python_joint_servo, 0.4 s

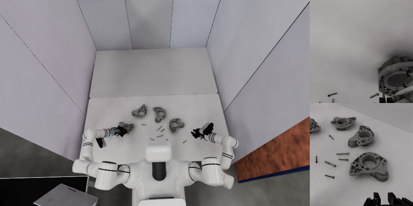R joints -4 110 -62 -98 -116 -88 119, 321 -272 144, 48 47 -74, 67 -74 -4, 20. L joints -13 -93 91 61 93 67 83, 367 241 87, 33 -59 -74, 87 50 -1, 8. Camera -110 17 1386, 48 -1 -88, -3 -100 -1
right.servo_j([-0.065, 1.914, -1.085, -1.712, -2.028, -1.538, 2.084])
right.gripper.move(0.020)
left.servo_j([-0.230, -1.617, 1.590, 1.073, 1.616, 1.161, 1.445])
left.gripper.move(0.008)

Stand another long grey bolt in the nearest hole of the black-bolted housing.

left.servo_j([-0.235, -1.624, 1.589, 1.053, 1.613, 1.156, 1.462])
left.gripper.move(0.000)
